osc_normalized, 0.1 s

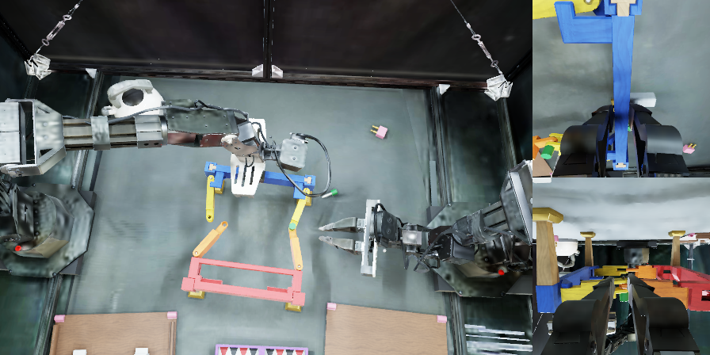R 7 -137 82, 12 96 -27, -99 12 1, 11. L 118 4 120, 0 -26 -96, 100 -8 3, 14. Camera -184 -12 924, 35 0 -94, 4 -100 1

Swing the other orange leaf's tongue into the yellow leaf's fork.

[0.000, 0.000, 0.000, 0.000, 0.000, 0.000, 0.66, 0.001, -0.001, 0.002, 0.000, 0.000, 0.000, 1.00]
